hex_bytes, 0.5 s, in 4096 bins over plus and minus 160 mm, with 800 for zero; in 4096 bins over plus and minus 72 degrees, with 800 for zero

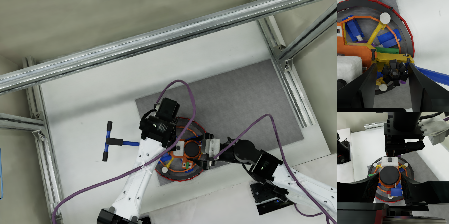R 80 806 22, -96 27 11, 11 -3 99, 62. L -26 826 33, 0 100 1, -100 0 3, 51. Camera 956, 0 98 19, 100 0 0

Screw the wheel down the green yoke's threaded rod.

800800800800800800C0681B7EC8107E981B32D69C
